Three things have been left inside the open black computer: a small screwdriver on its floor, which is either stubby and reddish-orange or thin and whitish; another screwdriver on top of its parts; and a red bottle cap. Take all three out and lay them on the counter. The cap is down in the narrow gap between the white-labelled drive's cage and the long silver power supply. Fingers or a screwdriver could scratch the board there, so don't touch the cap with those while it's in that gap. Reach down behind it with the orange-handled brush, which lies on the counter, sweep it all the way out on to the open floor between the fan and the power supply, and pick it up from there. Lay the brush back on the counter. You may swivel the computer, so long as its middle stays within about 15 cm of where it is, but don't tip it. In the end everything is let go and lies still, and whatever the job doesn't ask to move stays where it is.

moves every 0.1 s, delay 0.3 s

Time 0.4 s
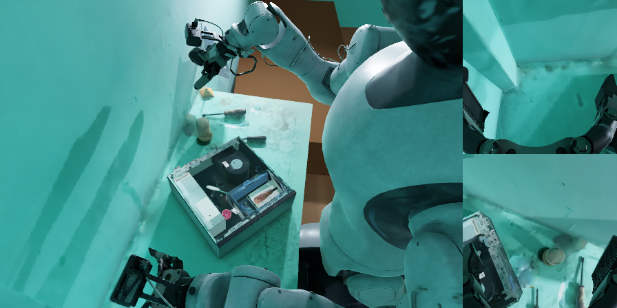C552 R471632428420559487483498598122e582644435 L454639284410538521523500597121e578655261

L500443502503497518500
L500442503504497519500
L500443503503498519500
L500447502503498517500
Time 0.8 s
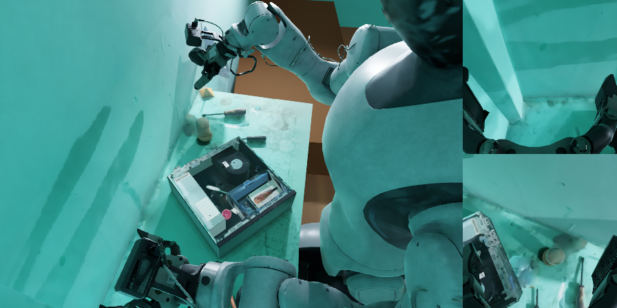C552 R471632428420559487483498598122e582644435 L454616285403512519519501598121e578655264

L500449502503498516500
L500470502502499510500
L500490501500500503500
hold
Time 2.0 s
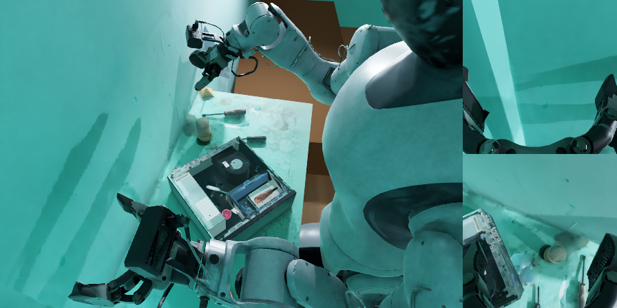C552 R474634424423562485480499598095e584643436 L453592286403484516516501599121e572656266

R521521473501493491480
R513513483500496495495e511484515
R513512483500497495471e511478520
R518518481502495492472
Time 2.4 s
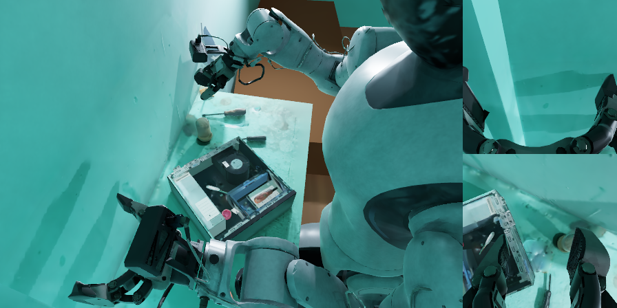C552 R480640415430569480474502597062e588639440 L453592286403484516516501599121e572656266

R521521474502493491482
R513513484501496494500e503481515
R513512483501497494500e503475518
R517517481502495492500
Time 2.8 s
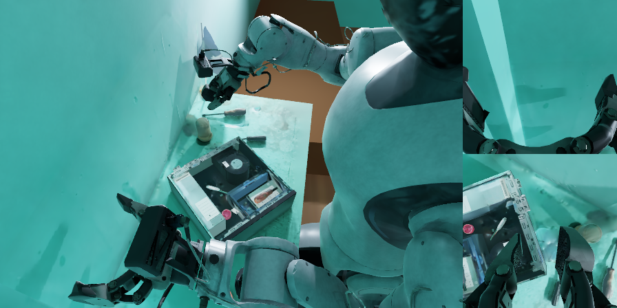C552 R486646407438575476468504595034e591633445 L453592286403484516516501599121e572656266

R521520473502493491500
R512511484501496495500e497479513
R512511483501496496500e496475515
R517517482503495493500
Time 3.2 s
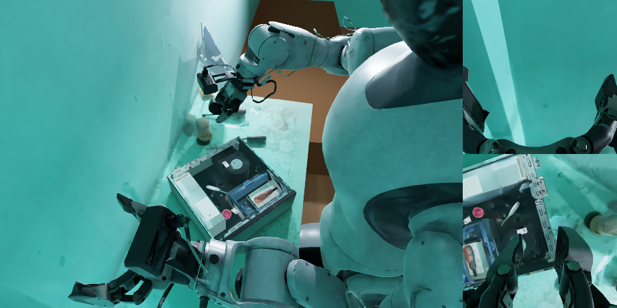C552 R492652399448581473464507593034e591627450 L453592286403484516516501599121e572656266

R522520474502494491500
R512510484501496495500e490489506
R511509482501496496500e488490505
R515514481503495494500
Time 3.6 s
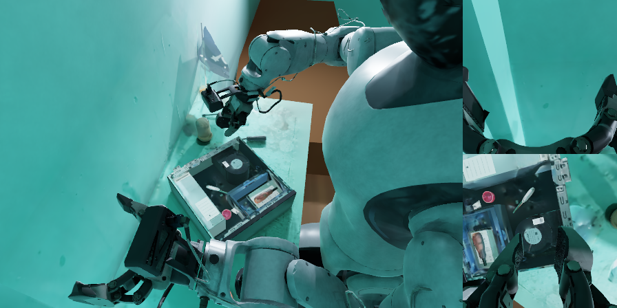C552 R498658391457586472459509591034e588621453 L453592286403484516516501599121e572656266

R520518473502494492500
R511510481500496495500
R512509480500496495500e485499500
R516514478501495494500e481500498
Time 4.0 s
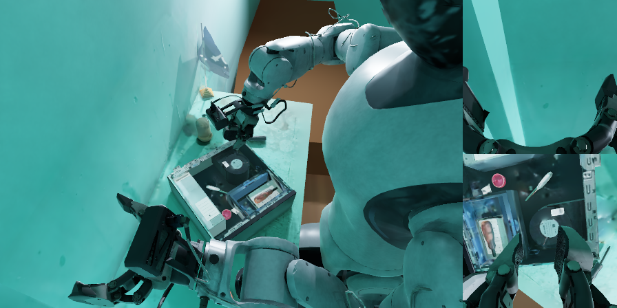C552 R504664384466590472455510588034e583621453 L453592286403484516516501599121e572656266

R519518475502494492500
R511510483501496495500
R511510481501496496500e482502495
R515514479502496494500e478502494
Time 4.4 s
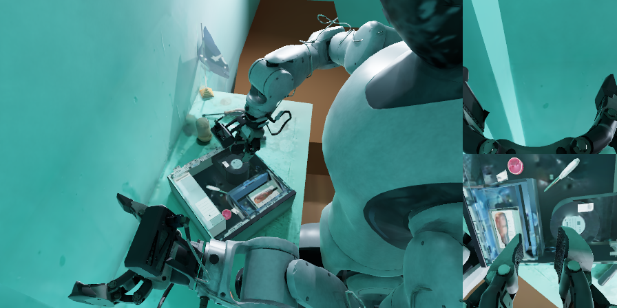C552 R511670376477593472450514586034e576624451 L453592286403484516516501599121e572656266

R516515477502495493500
R511511482501496495500
R509509484501496496500
R508508487501497497500e483496497
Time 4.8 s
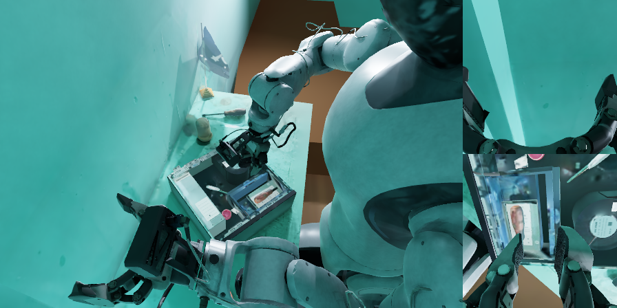C552 R516675368486595473447516583034e570627448 L453592286403484516516501599121e572656266

R507507488501498497500e482491500
R505505495502498498500
R504504494
R504504494501499498500
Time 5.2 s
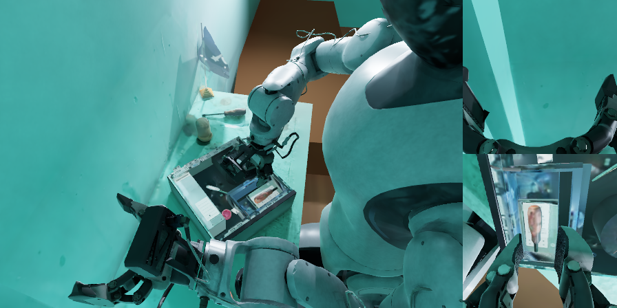C552 R520679362492596473445518581034e565629445 L453592286403484516516501599121e572656266

R504504495e487491501
R502503495500499499500e486486503
R501502499501498499500
R501503498
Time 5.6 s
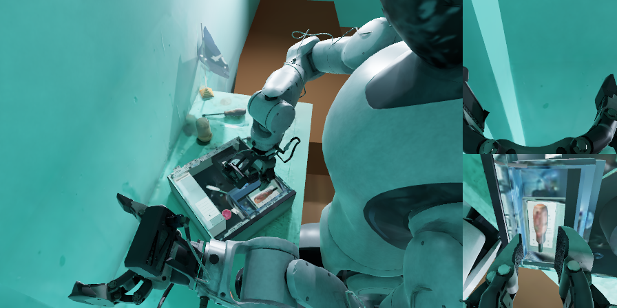C552 R522680359495596474444519581034e561627445 L453592286403484516516501599121e572656266

R501502497
R501501498e492491501
Re492491502
R498500503
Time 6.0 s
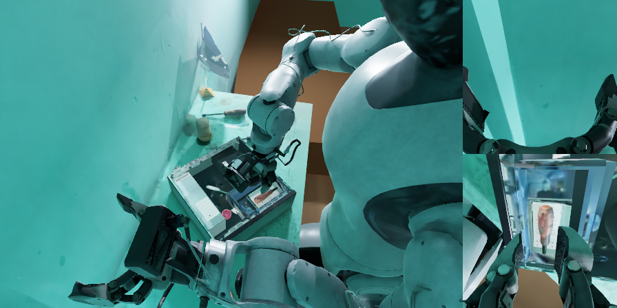C552 R522681359496597474443519580034e558625445 L453592286403484516516501599121e572656266

hold
hold
hold
hold
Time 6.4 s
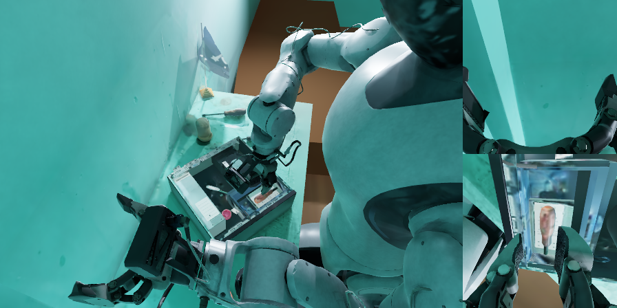C552 R523681358496597474443519580034e557623446 L453592286403484516516501599121e572656266

R500508500
R500515501
R502520501
R503520501e498498500
R503517501e496496501
R500513502
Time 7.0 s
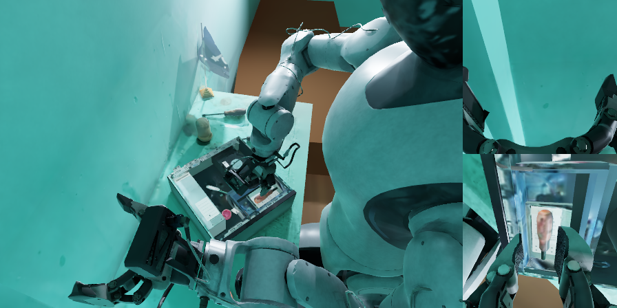C552 R522686359496597474443519580034e557623446 L453592286403484516516501599121e572656266

R499511501
R500509500
R502508499
R501506499
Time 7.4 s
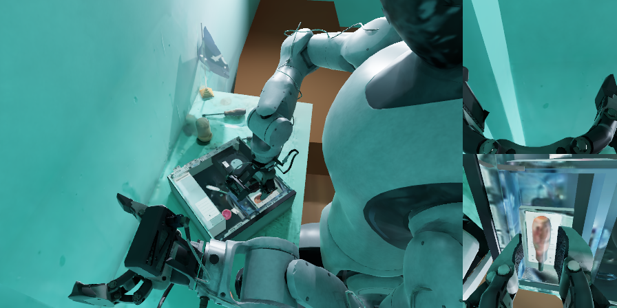C552 R522692359496597475443519580034e557623446 L453592286403484516516501599121e572656266

R501506499e495498499
R501506499e495497499
R500506500
R499504500
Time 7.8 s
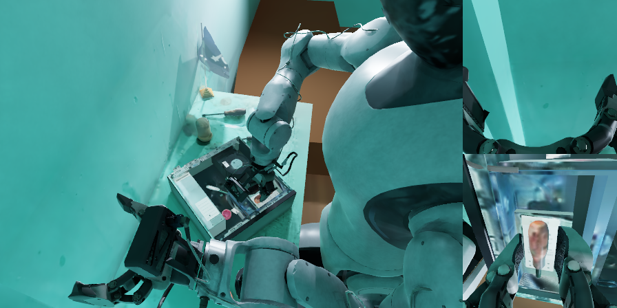C552 R523694359496597474443519580034e557624446 L453592286403484516516501599121e572656266

hold
hold
hold
hold
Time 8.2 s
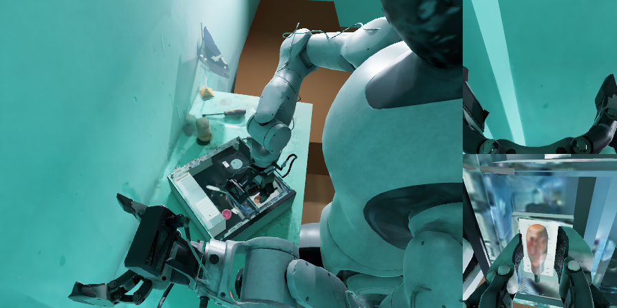C552 R523696359496597475443519580034e556623446 L453592286403484516516501599121e572656266

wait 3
R501500499501500500466
R501500499501500500466
R500499500500500500479
R499499501500500500479
R499499501500500500479
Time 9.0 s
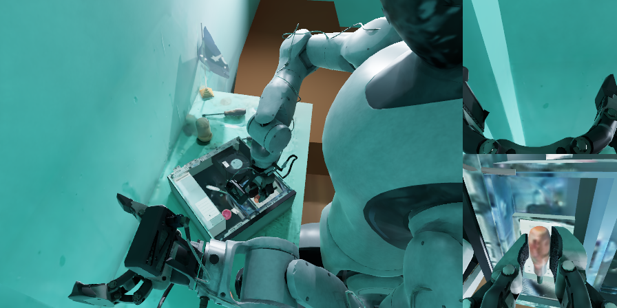C552 R523696359496597475443518580022e556623445 L453592286403484516516501599121e572656266

R499493500
R499486500
R499476500
R499469500
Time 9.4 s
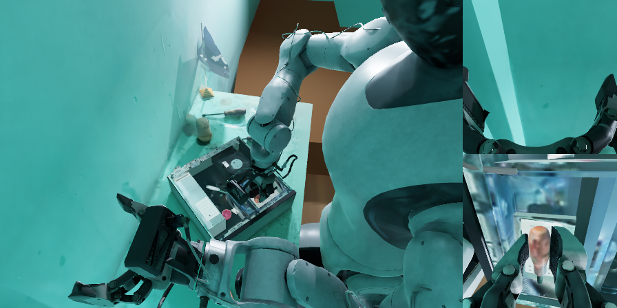C552 R523695359497597475443519580022e556623446 L453592286403484516516501599121e572656266

R498479500
R497492500
hold
hold
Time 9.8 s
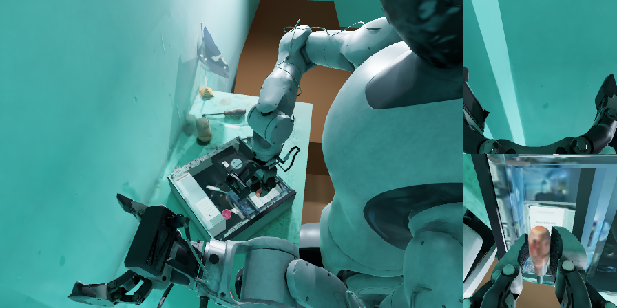C552 R523686359496597475443519580022e555620447 L453592286403484516516501599121e572656266

hold
R504497514500502500490
R508494528500503500490
R507496524
R507498525501503500490
R510497530500504500490
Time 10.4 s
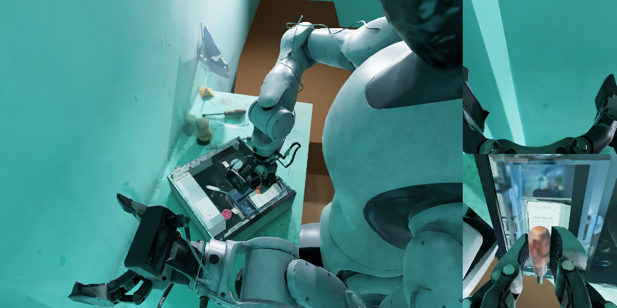C552 R524684364496597474444519581022e559617450 L453592286403484516516501599121e572656266

R511496538500505500490
R507498525501503500490
R507500526501503500490
R510500530500503500490
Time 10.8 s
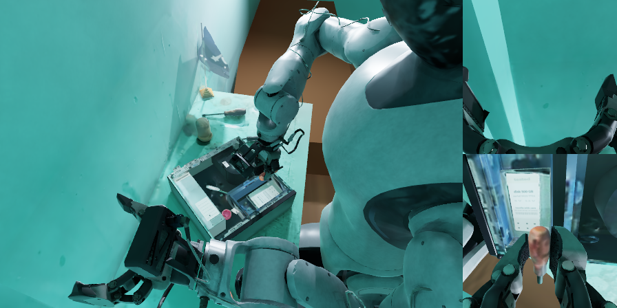C552 R528683374495596474447519583022e570610456 L453592286403484516516501599121e572656266

R512501539501505499490
R508501525501503499490
R508503526501503500490
R509505530500503500490
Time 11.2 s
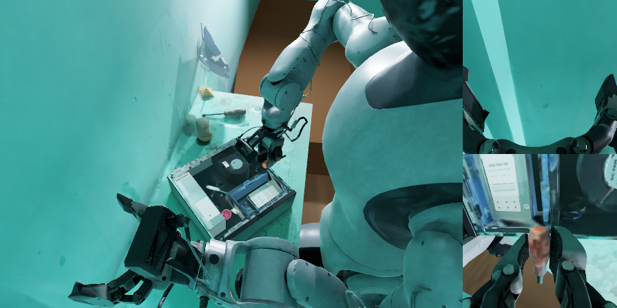C552 R531682385494596474451519585022e581600460 L453592286403484516516501599121e572656266

R513507539501505499490
R509505526501504499490
R509510525501504499490
R509515527500503499490
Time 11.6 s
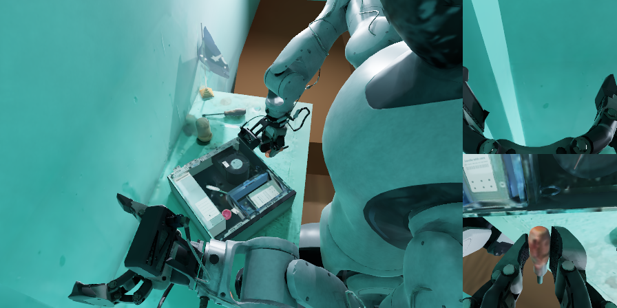C552 R534683396492596474453519586022e590591461 L453592286403484516516501599121e572656266

R513518535501504498490
R509511522501503499490
R508517518501503499490
R507526518500504500490
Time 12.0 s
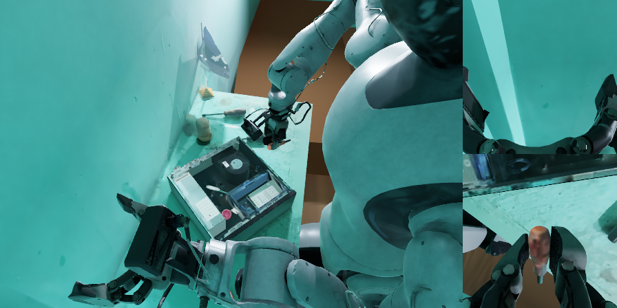C552 R537688406491596475457519588022e596585460 L453592286403484516516501599121e572656266

R509530521501504499490
R508519512
R505517506500502499490
R503518504
